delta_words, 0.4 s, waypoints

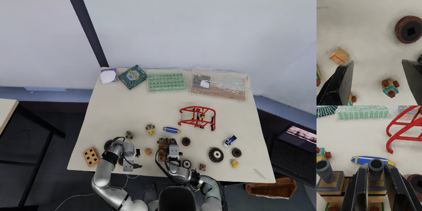R 80 928 272, 4 24 97, 100 0 -4, 18. L -144 918 188, -2 100 2, -100 -2 3, 57. Camera 1021, 0 88 48, 100 0 0

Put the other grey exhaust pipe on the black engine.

R down 9 near 2 tipnear 2 tipright 1 close 15 L right 0 tipaway 0 open 1
